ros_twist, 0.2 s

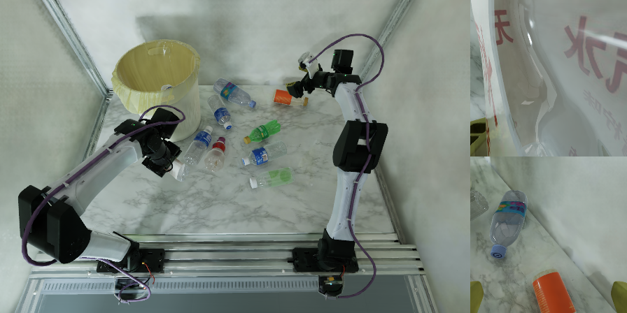R 619 -251 200, 61 66 -43, 78 -59 20, 93. L 276 197 148, 24 1 -97, 81 -56 19, 46. Camera -110 -9 851, 51 -1 -86, -1 -100 1

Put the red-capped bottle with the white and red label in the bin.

right_twist: {linear: {x: 0.055, y: -0.191, z: -0.196}, angular: {x: -0.12, y: 0.08, z: -0.05}}
right_gripper: {position: 0.093}
left_twist: {linear: {x: 0.081, y: 0.057, z: 0.270}, angular: {x: 0.05, y: -0.67, z: -0.03}}
left_gripper: {position: 0.002}
